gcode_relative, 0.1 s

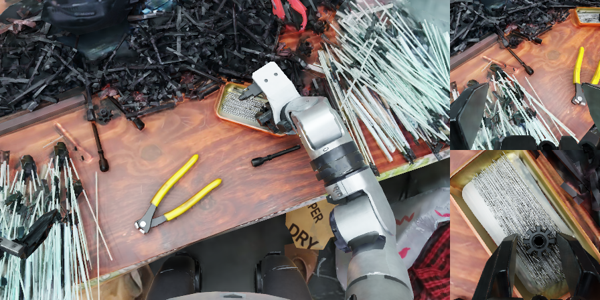R 375 -69 21, 40 31 -86, 61 -79 -1, 34. L 165 277 183, 76 -31 -58, -35 -93 4, 81. Camera 74 2 738, 30 1 -95, 2 -100 0

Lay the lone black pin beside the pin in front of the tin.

T1 G91 G1 X0.6 Y-2.0 Z17.5 A0.4 B-0.6 C0.1 S34.5
